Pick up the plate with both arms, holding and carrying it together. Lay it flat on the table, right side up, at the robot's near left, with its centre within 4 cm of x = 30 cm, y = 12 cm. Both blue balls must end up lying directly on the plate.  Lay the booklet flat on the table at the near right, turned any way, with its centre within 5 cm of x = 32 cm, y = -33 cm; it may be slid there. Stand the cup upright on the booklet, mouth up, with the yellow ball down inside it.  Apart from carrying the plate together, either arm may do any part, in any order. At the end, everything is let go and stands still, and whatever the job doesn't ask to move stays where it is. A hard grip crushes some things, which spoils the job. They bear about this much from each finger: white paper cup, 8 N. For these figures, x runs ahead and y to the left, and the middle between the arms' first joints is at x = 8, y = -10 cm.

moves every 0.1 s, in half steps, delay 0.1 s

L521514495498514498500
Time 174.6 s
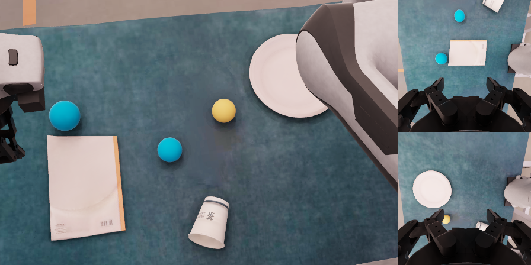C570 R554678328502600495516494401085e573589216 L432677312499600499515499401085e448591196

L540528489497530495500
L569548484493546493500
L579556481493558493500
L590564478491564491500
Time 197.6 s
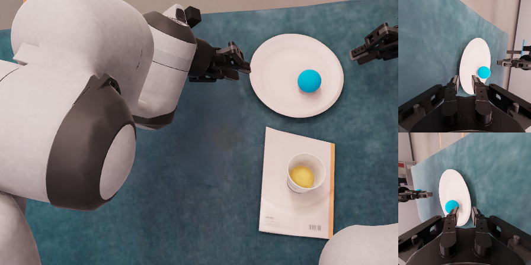C570 R583734374426567489566574509028e595607303 L522734365574567511566426509028e460605285

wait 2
R490516499 L508516501
R482532497 L516532502
R474544498 L527542506
R474540500 L529538508
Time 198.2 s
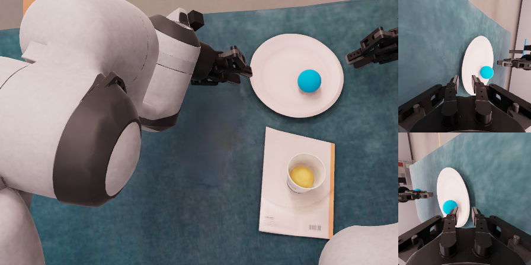C570 R580739373427567488566574509028e595608304 L525739365573567510567426510028e461607287

R476522501 L527520508
R476512499 L523512507
R486504500 L515504506
R496502499 L507502505
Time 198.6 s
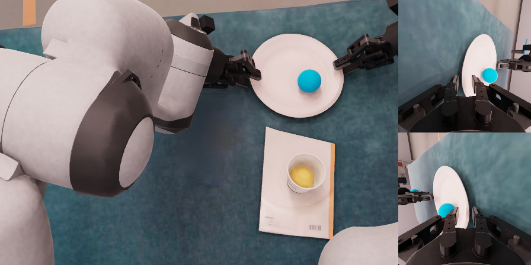C570 R575743372427567488567574509028e594610306 L529742366573567510567426509028e463611290

R502498502502502500472 L502500502500498498472
R500498502502502502472 L502500502500498498472
R498500500500500502476 L502500502500500498475
R498500500500500500486 L502502500500500500485
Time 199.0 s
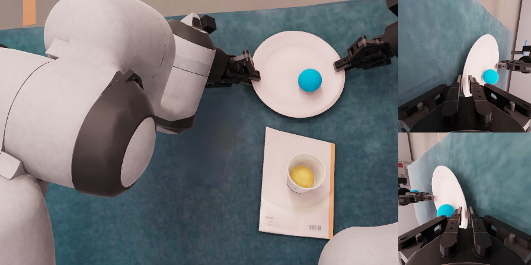C570 R576742373426567489566574509006e594609306 L529742366573567511566426510006e463611290

R498500502500500500494 L502500500500502500494
R500502502500500500494 L502500500502502500494
R500502502500500500494 L502500500502502500494
hold
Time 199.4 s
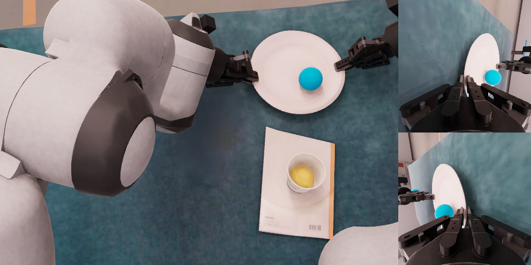C570 R576742372426567489566574509006e594609306 L529742366573567510567426510006e463611290

hold
hold
hold
hold
hold
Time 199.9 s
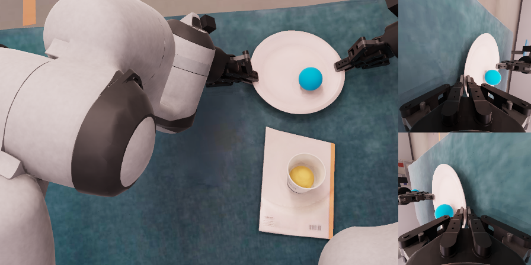C570 R576742373426567489566575509006e594609306 L529742366573567511567426509006e463611290

hold
R498476500 L502476498
R498452500 L500452498
R478426485 L480426481
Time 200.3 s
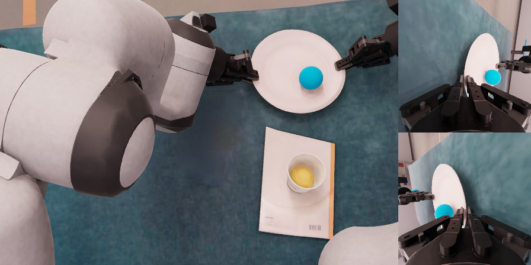C570 R576738373426567489566574510006e593607303 L529738367573567511567426509006e462608287

R456422468 L459420464498498500494
R425454445500498500494 L428452439
R410482435 L415482429
R405506430500498498494 L408504424498498498494
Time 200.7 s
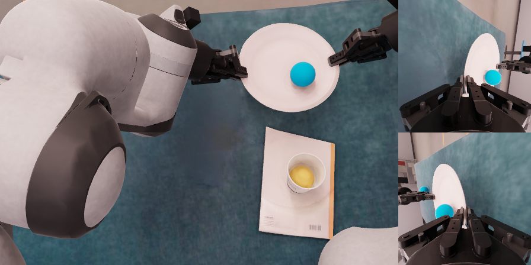C570 R563727364426566488566575510006e586597294 L517728357573568512567426510006e457598277

R406504434 L411500427
R408498436500498500494 L413494427500496498494
R408500435 L413494427
R409504433500498500494 L412498425
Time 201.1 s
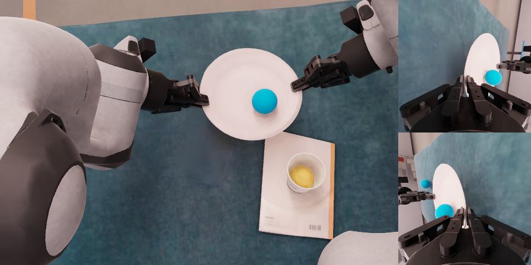C570 R544728350427566486565575512006e577591287 L497729342573567513566426512006e450591268

R406502434 L411498429500498498494
R406502434502498498494 L411496427
R408502435 L413496427500496500494
R408502435500498500494 L415496427
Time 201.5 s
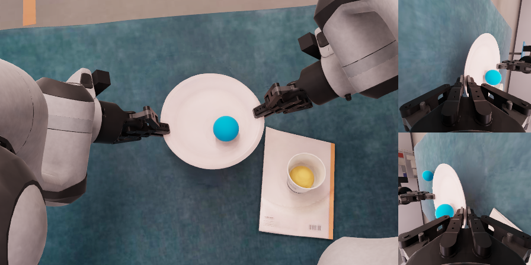C570 R524729336427567485566574513006e569588281 L478729328572567515566426513006e444587258

R408502435 L413496427
R408502436500498500494 L413496429501498496494
R408502435 L413496427
R408502435502498500494 L415498427500498498494
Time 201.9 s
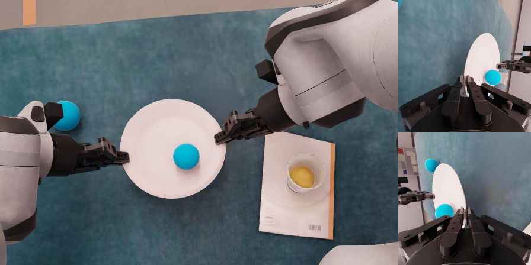C570 R505729323428567482565575515006e562586276 L459730313572567517565426515006e439585250

R408502435 L415496427498498500494
R408502436502498500494 L415496427
R408500436 L415496427500498498494
R408500436500498498494 L415498427
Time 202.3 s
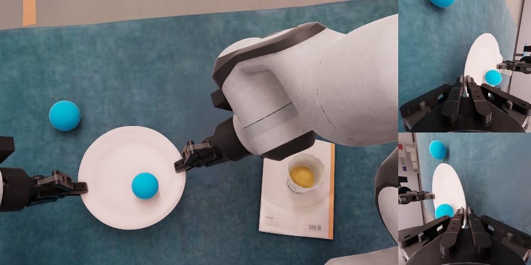C570 R486729309428567481564575517006e555586272 L440730298571568518566427516006e434584243

R408502436 L415498427501498496494
R413512441 L419506432
R419522446500500500494 L426516437499498496494
R454546471 L461542464
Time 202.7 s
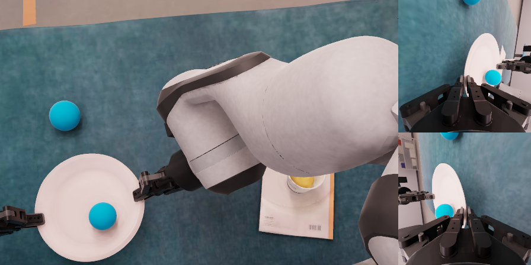C570 R468731295429567480565574518006e550588276 L422732284571567520565426517006e428586244

R482564495 L490558488
R503558508 L508554503
R499542508 L506540503
R495512507 L500512498
